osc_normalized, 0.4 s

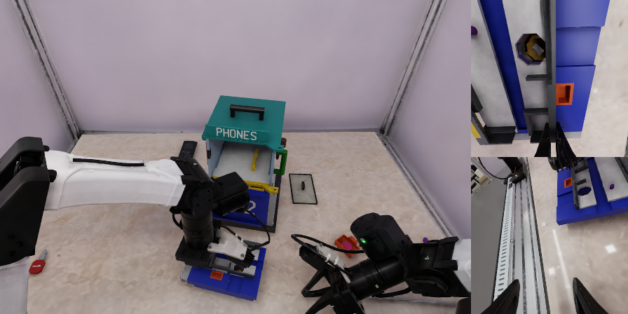R 85 -132 71, -11 82 -56, 88 -18 -43, 59. L 183 81 63, 0 0 -100, -96 27 0, 7. Camera -174 19 664, 76 -2 -65, -2 -100 0

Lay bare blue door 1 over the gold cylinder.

[0.000, 0.000, 0.000, 0.000, 0.000, 0.000, -0.28, -0.001, -0.002, -0.003, 0.000, 0.000, 0.000, 1.00]
